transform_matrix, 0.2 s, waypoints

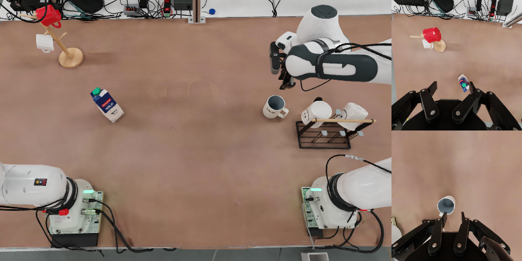R 434 -343 192, -1 0 -100, 100 -4 -1, 44. L 546 515 470, 2 -4 -100, 7 -100 4, 89. Camera -102 18 1036, 36 0 -93, -1 -100 -1
right matrix: 0.045 0.999 -0.008 0.434 0.999 -0.045 0.002 -0.343 0.001 -0.008 -1.000 0.192; gripper: 0.044
left matrix: 0.997 0.074 0.015 0.546 0.075 -0.997 -0.037 0.515 0.012 0.038 -0.999 0.470; gripper: 0.089

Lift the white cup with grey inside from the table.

right matrix: -0.158 0.987 0.000 0.429 0.987 0.158 -0.003 -0.335 -0.003 0.000 -1.000 0.150
